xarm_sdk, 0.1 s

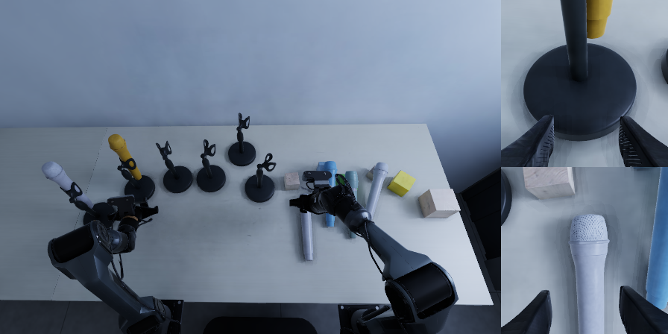R 333 -161 122, 29 10 -95, 2 -99 -10, 52. L 370 449 41, 82 18 -55, 19 -98 -5, 48. Camera 4 1 967, 48 4 -87, 2 -100 -3
right.set_servo_cartesian([333.4, -160.9, 121.6, -173.9, -16.7, -0.8])
right.set_gripper_position(440)
left.set_servo_cartesian([370.1, 448.5, 40.5, -174.9, -56.6, 6.5])
left.set_gripper_position(406)

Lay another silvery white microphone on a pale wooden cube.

right.set_servo_cartesian([326.3, -162.7, 138.3, -174.0, -16.5, -0.5])
right.set_gripper_position(446)
left.set_servo_cartesian([375.0, 454.2, 52.9, -177.8, -59.3, 10.9])
left.set_gripper_position(407)
